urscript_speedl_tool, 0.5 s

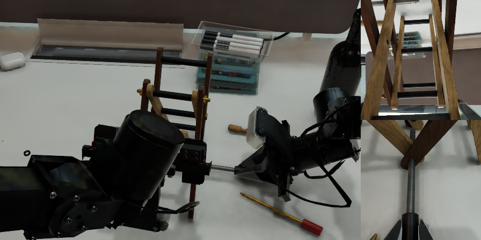R 117 600 498, -81 57 15, 19 0 98, 16. L -30 450 429, 18 47 86, -98 0 20, 80. Camera 625, 0 69 72, 100 0 0

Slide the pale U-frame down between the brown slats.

speedl(in_tool([0.015, 0.000, 0.020, 0.01, 0.01, 0.02]), a=5) # right
rq_move(255) # right
speedl(in_tool([0.000, 0.000, 0.000, 0.00, 0.00, 0.00]), a=5) # left
rq_move(144) # left
